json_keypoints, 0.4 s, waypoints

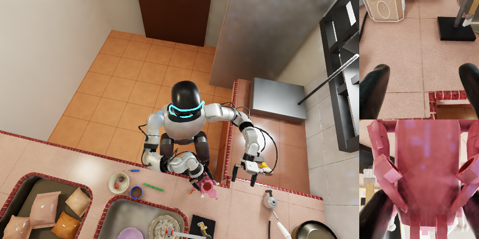R 300 60 256, 51 43 -75, -48 86 17, 62. L 314 242 247, 83 -33 -45, -36 -93 2, 72. Camera 371 -66 1127, -43 5 -90, 12 99 0
{"right": {"points": [239.3, 8.4, 346.2, 319.9, 24.2, 249.6, 280.8, 94.8, 263.1]}, "left": {"points": [214.3, 281.1, 300.9, 297.5, 198.9, 247.9, 330.3, 284.3, 245.9]}}

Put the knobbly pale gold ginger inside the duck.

{"right": {"points": [276.2, 4.9, 373.0, 307.6, 18.9, 256.3, 301.5, 57.4, 266.2]}, "left": {"points": [214.3, 281.2, 301.0, 297.3, 198.3, 248.1, 330.6, 284.9, 246.1]}}
